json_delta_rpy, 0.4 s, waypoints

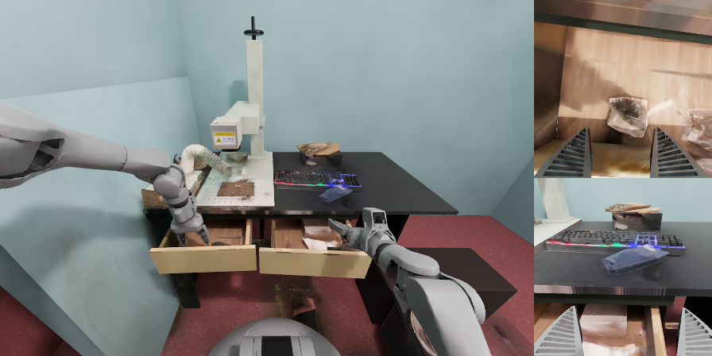R 423 -270 9, 91 0 -41, 0 -100 0, 119. L 424 311 -105, 16 0 -99, 12 -99 2, 76. Base. Camera -121 26 510, 87 0 -50, 0 -100 0

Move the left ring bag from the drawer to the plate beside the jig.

{"right": {"position": {"x": -0.1, "y": 0.0, "z": 0.2}, "rotation": {"roll": 0.0, "pitch": 0.1, "yaw": 0.0}}, "left": {"position": {"x": 5.7, "y": -0.6, "z": -6.9}, "rotation": {"roll": -0.6, "pitch": 1.4, "yaw": -0.5}, "grip": 0.65}}
